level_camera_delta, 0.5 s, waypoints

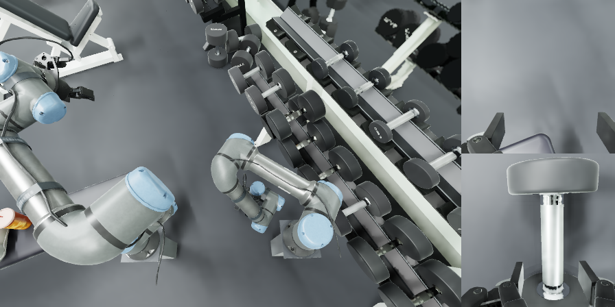R 146 1429 388, 0 100 0, 31 0 95, 56. L -567 654 580, 0 89 46, 100 -2 5, 87. Camera 1574, 0 88 47, 100 0 0

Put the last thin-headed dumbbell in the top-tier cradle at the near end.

R502578509499498500499 L500500500500500500501
